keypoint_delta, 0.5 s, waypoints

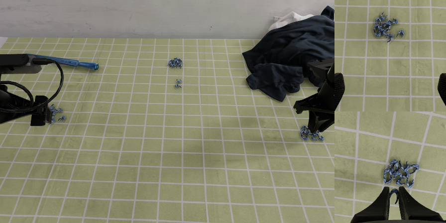R 329 480 400, 0 100 0, 99 0 14, 11. L -293 408 371, 1 86 51, 100 1 -3, 99. Camera 525, -1 73 68, 100 1 0

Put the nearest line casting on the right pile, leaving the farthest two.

R503503499511501499489500495 L501501500504500500495500500
